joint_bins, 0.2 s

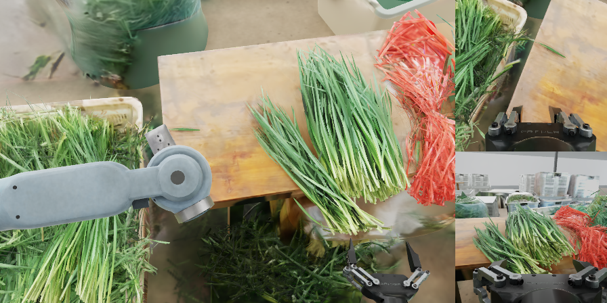R joints -97 78 34 128 9 -15 -4, 416 -213 113, 95 15 -29, 16 -99 2, 104. L joints -12 -42 54 -116 -139 -20 -87, 472 185 96, 40 15 -91, 62 -77 15, 43. Camera 125 20 913, 46 10 -88, 21 -98 0

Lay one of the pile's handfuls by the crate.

128 128 128 128 128 128 128 255 106 98 145 146 113 106 129 106
